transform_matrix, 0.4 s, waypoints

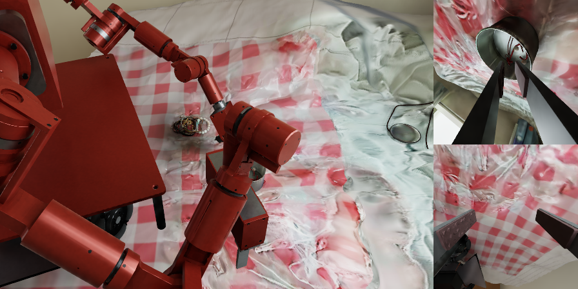R 313 -407 223, -2 0 -100, 0 -100 0, 94. L 507 -84 63, 24 -61 -75, 45 76 -47, 16. Camera 126 -801 892, 27 67 -69, 93 -37 0
right matrix: 1.000 -0.003 -0.020 0.313 -0.003 -1.000 -0.004 -0.407 -0.020 0.004 -1.000 0.223; gripper: 0.094
left matrix: -0.860 0.449 0.242 0.507 0.222 0.757 -0.614 -0.084 -0.459 -0.475 -0.751 0.063; gripper: 0.016

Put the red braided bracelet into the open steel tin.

right matrix: 1.000 -0.003 -0.019 0.313 -0.003 -1.000 -0.005 -0.407 -0.019 0.005 -1.000 0.223
left matrix: -0.864 0.443 0.239 0.505 0.217 0.756 -0.617 -0.084 -0.454 -0.481 -0.750 0.097
